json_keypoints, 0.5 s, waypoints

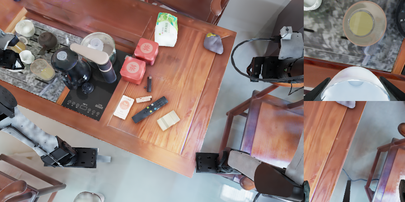R 273 -353 316, 47 -1 -88, 2 -100 2, 98. L 342 545 141, 13 -3 -99, -12 -99 1, 52. Camera -6 -11 819, 31 0 -95, 4 -100 1
{"right": {"points": [216.6, -352.1, 422.2, 271.3, -293.6, 315.0, 274.3, -411.8, 317.2]}, "left": {"points": [326.4, 548.4, 260.2, 337.6, 509.0, 141.8, 346.4, 580.4, 140.8]}}

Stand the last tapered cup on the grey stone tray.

{"right": {"points": [216.6, -352.1, 422.2, 271.4, -293.6, 315.1, 274.3, -411.7, 317.3]}, "left": {"points": [368.4, 622.7, 175.8, 380.0, 586.6, 56.9, 382.8, 654.8, 56.1]}}
